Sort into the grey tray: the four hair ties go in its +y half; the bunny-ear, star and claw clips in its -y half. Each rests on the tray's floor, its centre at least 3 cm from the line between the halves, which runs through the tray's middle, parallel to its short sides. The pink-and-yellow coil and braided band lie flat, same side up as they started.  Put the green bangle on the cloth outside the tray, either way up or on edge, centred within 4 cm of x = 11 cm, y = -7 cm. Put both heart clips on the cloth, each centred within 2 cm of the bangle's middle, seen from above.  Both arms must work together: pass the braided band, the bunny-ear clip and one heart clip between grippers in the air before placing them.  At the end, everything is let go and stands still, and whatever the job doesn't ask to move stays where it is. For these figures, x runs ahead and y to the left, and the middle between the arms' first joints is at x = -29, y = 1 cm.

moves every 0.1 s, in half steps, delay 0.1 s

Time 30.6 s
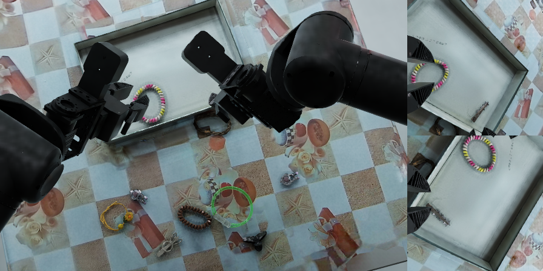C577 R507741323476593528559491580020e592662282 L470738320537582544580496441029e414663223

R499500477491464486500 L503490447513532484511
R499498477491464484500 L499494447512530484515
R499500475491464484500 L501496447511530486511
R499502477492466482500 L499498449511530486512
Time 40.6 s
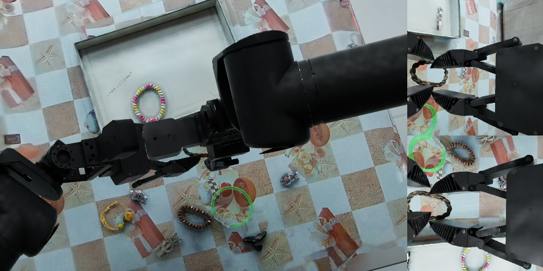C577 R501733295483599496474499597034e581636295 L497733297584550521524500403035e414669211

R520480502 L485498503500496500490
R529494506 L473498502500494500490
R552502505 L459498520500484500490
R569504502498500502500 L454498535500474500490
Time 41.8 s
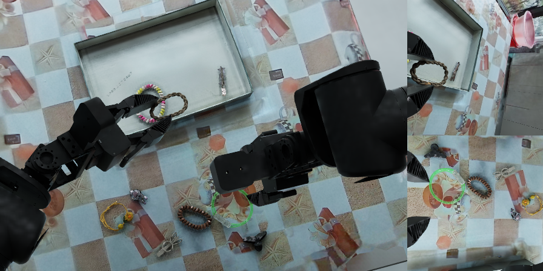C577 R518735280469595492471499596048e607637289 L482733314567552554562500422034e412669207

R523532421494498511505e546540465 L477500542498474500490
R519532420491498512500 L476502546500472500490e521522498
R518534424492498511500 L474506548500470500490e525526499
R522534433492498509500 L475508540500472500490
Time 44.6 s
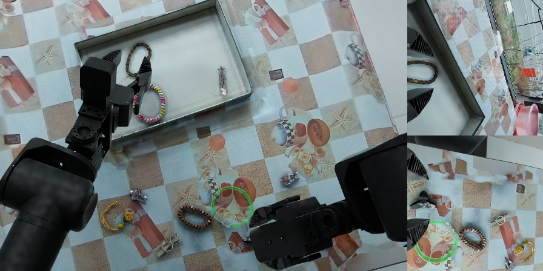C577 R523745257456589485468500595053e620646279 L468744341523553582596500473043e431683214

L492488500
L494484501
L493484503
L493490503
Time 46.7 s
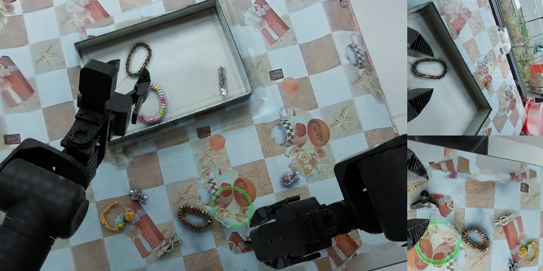C577 R524748257456589486469500595053e619647278 L468741335523559577595502470043e426680211

R498526498 L516492432481514510500
R498524498 L517494430481514512500
R496522499 L514492432483514513500
R496514499 L513492458490508508500
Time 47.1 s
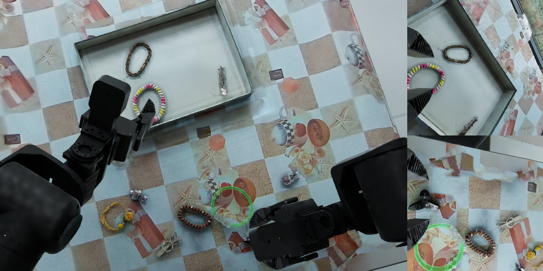C577 R524753257456589485469500595053e618650278 L470740320524572566592505461043e420676208

R496506499500498502492 L511494457490508508500e499500494
R496504499500498502492 L513498439483512511500e499500496
R498506500502500500484 L517496430481512510500
R496504499502500500484 L511496459489508506500
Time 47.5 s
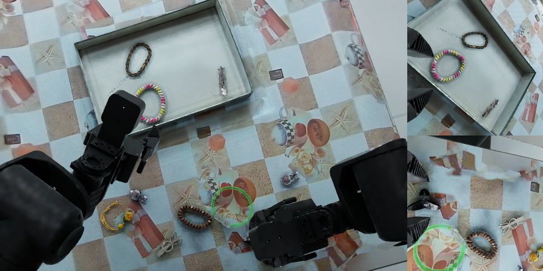C577 R524755257456588485468500595048e618651278 L472740309523580556588507454043e418675207

R496500499500500502484 L508498461491508506500
R496498501500500502484 L510504441483510511500
R498500502500500500484 L515506428481512512500
R500500500500498500484 L512500462491508506500
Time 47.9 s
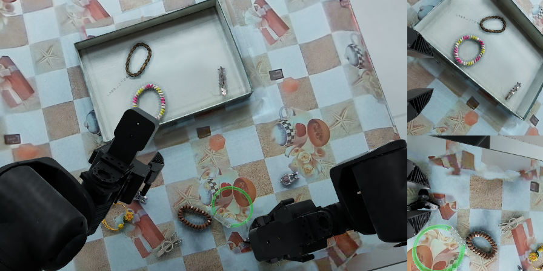C577 R523756257455588485469500595030e617651278 L475741295520588543584507447043e418675208

R500500500500498500492 L510504461491508506496
R498500502502500500492 L512512441483512511500e499494516
R498500502502500500492 L519512430481514510500e502496521
L507508458488508508500
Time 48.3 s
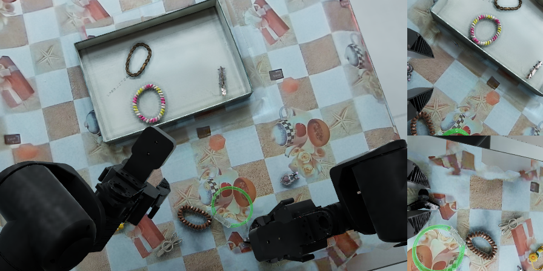C577 R523756257455588485468500595030e617651278 L477742284517593533580507440041e419675210

L509510457488508508500
L512514441483510511500e506498520
L517518428479512510500e495484532
L502514460488508508500
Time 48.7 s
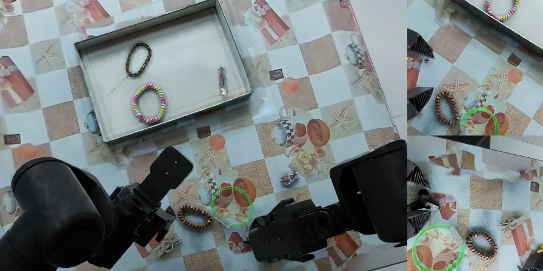C577 R523756257455588485468500595030e617651278 L480744272512597521575505434040e420675213

L502514460488508510500
L506516442483510511500
L512520431481512510500
R500488500 L507518446485510511500
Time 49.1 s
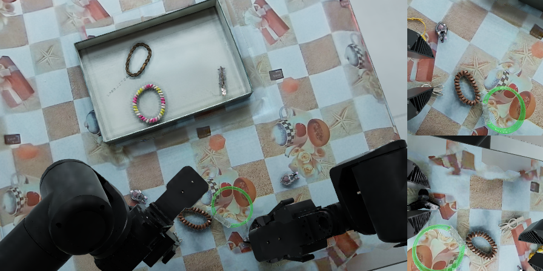C577 R523756257455588485468500595030e617651278 L481747263508599511571503429040e420674217

R500478500 L509516455486508509500e497480534
R498466502 L503508476493504505500e488472530
R495462503 L493502496
R493464505 L496500501
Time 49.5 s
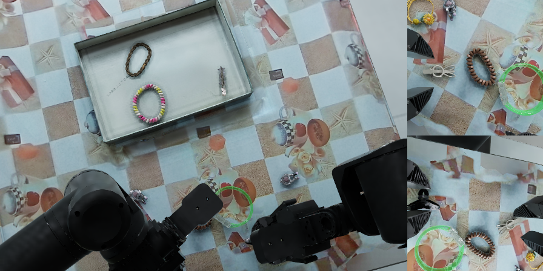C577 R524752256456589485468500595030e619649278 L482749254502600502567500426040e420671222

R493472505
R495476505e509498494 Le488474520
R497484504e508500493 Le484468525
R496486499 L495498505
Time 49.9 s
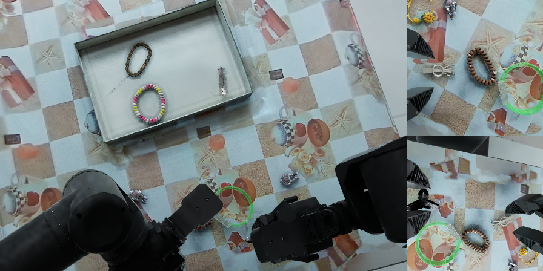C577 R524747257456589485468500595030e620648278 L483749254503600502567500426040e419668223

R496484499
R495480503
R495480505 Le492476519
R495486505 Le492476519
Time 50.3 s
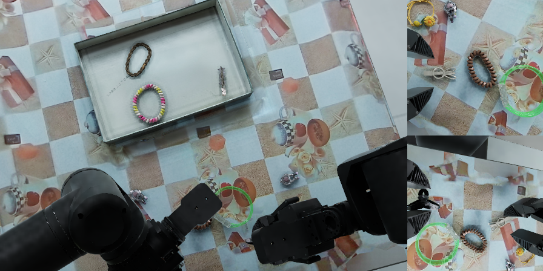C577 R524745256456589485468500595030e621647278 L482749254503600502567500426040e417666225

R497492505 L493500503
R497496504
R498496502
R496496501
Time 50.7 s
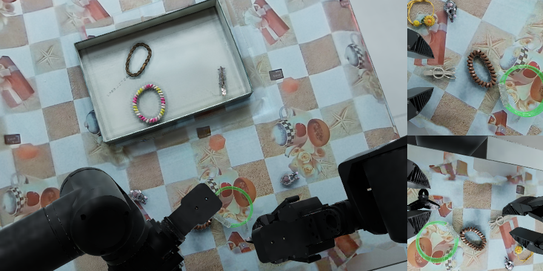C577 R524744256456588485468500595030e621646278 L482749254502600503567500426040e416663227

R496496501
R496496501
R498496502
R498496502
R498498502
R498498502
R498498502
R498498502
R498498502
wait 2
R494496517500504500490
R489494530500506500490
R483492554500510500490
R476490564500514500490
R476488564502514500490
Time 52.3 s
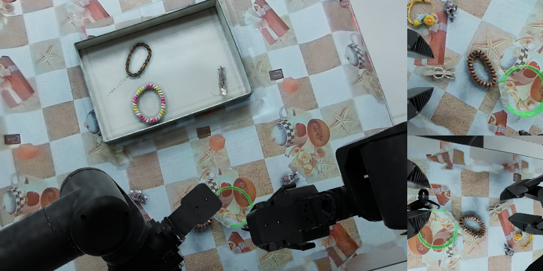C577 R521742263455588487473501596030e620646279 L482749254502600503567500426040e416663227

R476490564502512500490
R475490568500514500490
R475490572500516500490
R476490573502514500490e482512506
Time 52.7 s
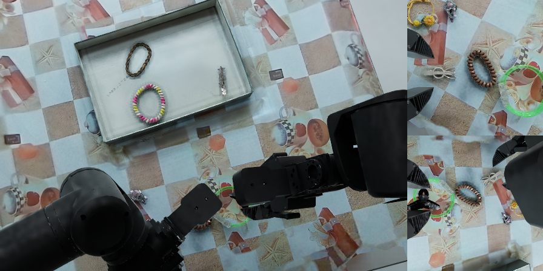C577 R516740277454588492483500599030e617646281 L482749254502600503567500426040e416663227

R476492573502514498490e480514506
R475494568500516500490
R473494568498516500490
R475496570498516500490
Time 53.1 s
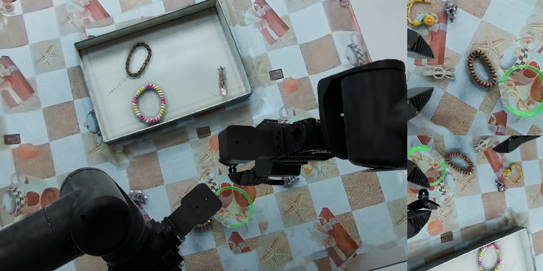C577 R511739291453588497494500600030e613647283 L482749254502600503567500426040e416663227

R475494572500514500490
R476496573502514500490
R475500572500516500490
R475502570500516500490e464518507
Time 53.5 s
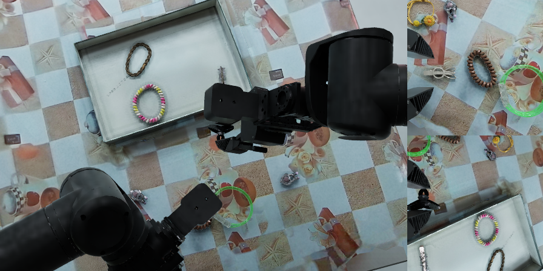C577 R507738304453588502503500600030e608648285 L482749254502600503567500426040e416663227

R475502570500516500490e462518506
R476506566498516500490
R475506568498514500490
R477512569500514500490
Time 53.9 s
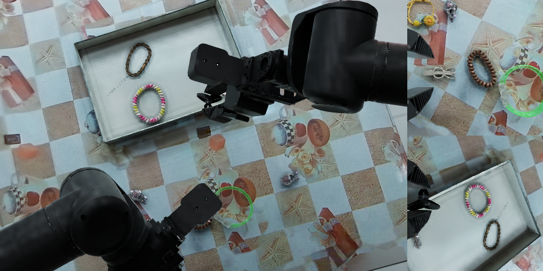C577 R501738319454588507515500599030e599650287 L482749254502600503567500426040e416663227

R477518571502516500490
R483518554500512500490
R489538534498508500490
R492560527498506500490
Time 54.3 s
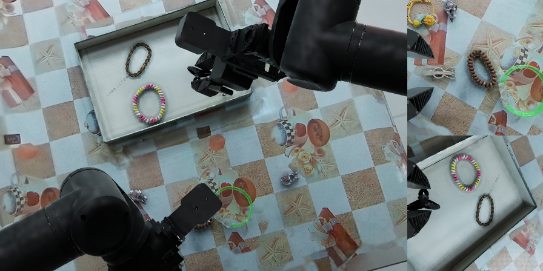C577 R497741332454588512524499597029e590652288 L482749254502600503567500426040e416663227

R498568510e469538483
R504560499e479534483
R501538494
R501520496
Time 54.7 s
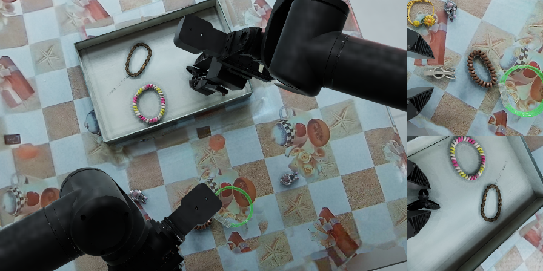C577 R496752335454588512526500597029e585658286 L482749254502600503567500426040e416663227

R501510496500500498514
R499506496500500498510
R499504496500500500507
R499504494
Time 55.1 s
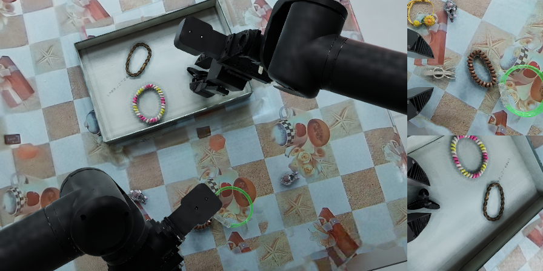C577 R496754335455588513526499596037e584658286 L482749254502600503567500426040e416663227

R499488494
R500472498
R508444493500496502500
R517426485501492506500
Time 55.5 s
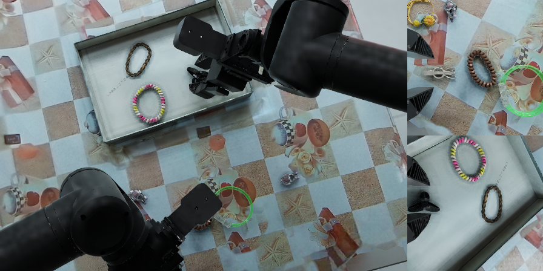C577 R496750334455588512526500597038e587657286 L482749254502600503567500426040e416663227

R534438473500486510500
R544458458499480514500
R548472457499480512500
R549480453499480514500
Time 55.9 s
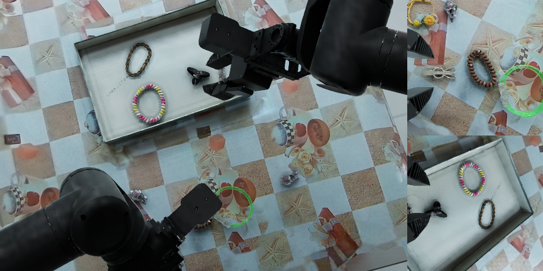C577 R503738329446584507515501599038e602652285 L482749254502600503567500426040e416663227

R548482447499480516500e579496464
R558488447499480514500e578496459
R552488446499480514500
R554490448499478514500
